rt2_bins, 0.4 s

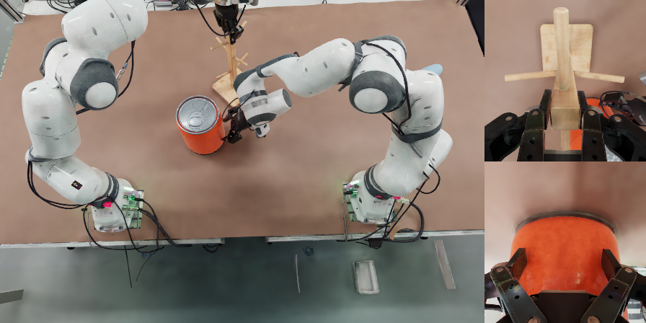R 258 72 60, -1 71 -70, -100 -1 1, 84. L 510 22 323, 0 -1 -100, -75 -66 1, 27. Camera -248 -16 1137, 32 1 -95, -3 -100 -2

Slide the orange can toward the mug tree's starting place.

0 128 137 128 128 128 128 0 128 128 128 128 128 128 255
